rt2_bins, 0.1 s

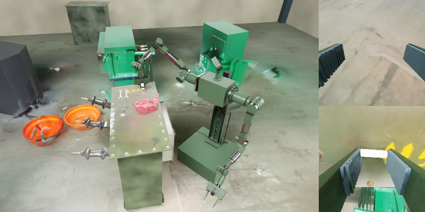R 387 -640 22, -24 -19 -95, 78 -62 -7, 34. L 641 407 -550, 75 1 -66, -2 -100 -4, 86. Base. Head -43 36. Camera 1683 813 1218, -59 -55 -59, -69 73 0

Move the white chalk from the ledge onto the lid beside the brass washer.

0 128 128 126 128 128 128 255 128 128 128 128 128 128 0 128 128 128 128 128
